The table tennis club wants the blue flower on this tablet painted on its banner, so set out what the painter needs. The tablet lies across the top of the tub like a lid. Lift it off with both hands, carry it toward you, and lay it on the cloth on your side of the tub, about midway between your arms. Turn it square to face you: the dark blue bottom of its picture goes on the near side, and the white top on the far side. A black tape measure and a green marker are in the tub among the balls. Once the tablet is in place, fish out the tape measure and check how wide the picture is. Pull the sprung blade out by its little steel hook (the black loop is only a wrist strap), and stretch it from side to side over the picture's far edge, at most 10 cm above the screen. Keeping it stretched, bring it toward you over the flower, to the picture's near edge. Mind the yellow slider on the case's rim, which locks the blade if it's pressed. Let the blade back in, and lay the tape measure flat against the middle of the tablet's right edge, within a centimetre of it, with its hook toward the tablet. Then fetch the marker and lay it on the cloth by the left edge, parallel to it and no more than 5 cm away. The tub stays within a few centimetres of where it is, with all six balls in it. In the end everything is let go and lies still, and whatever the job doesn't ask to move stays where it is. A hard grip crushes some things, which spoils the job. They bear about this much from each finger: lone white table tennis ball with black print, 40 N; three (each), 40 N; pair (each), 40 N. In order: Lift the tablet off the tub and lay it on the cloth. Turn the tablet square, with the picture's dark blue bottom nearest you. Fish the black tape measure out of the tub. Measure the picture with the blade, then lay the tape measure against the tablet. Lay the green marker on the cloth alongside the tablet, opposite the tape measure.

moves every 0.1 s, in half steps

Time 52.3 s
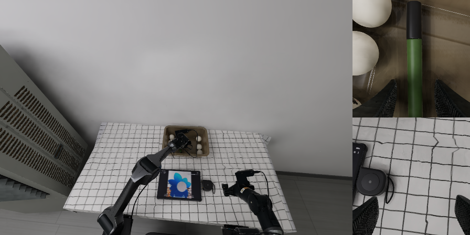C550 R575702308492585551599501513081 L509734379497594533598497519039

R516498493498512500500
R510498495
R508500495
R508498495
R506498498
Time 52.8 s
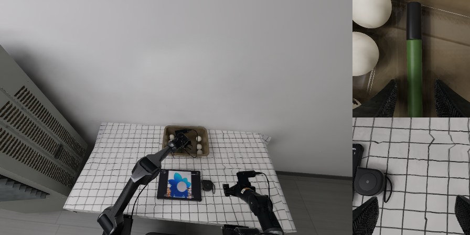C550 R576703307494586551599501510081 L509734379497594533598496519039

R504498500
hold
L500500500498500500495
L500500500498500500495
L500502498498500500490
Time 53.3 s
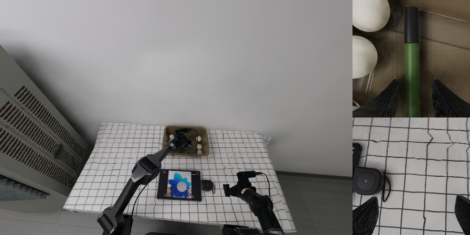C550 R576703307494586551599500510081 L510733380498594534598495519033

L498506494496500502490
L498506494496500502490
L498504494498500502490
L500502496498500500490
L502500498500500500490
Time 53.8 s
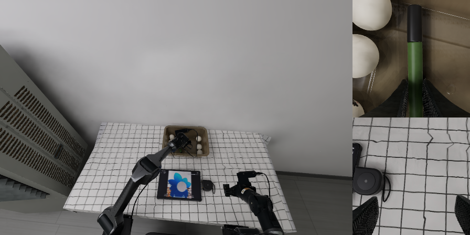C550 R576703307494586551599501510081 L509733380497594533598497520015

L500500496500500500492
L500500498500500500493
L500500498500500500495
L500500498500500500505
hold
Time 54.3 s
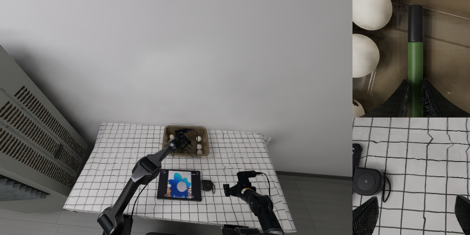C550 R576702307494586551599501510081 L509733380497594533598497520014

hold
hold
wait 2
L502484502
L502470502
L500444500
